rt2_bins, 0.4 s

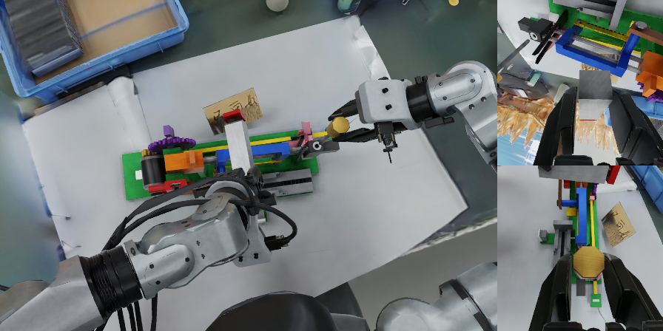R 275 -165 204, 12 78 -61, 99 -15 0, 24. L 249 -18 204, 41 -28 -87, 9 96 -27, 26. Camera 155 4 824, 17 -5 -98, -30 -95 0

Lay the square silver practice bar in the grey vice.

0 128 128 128 128 128 128 255 113 125 123 143 139 124 255
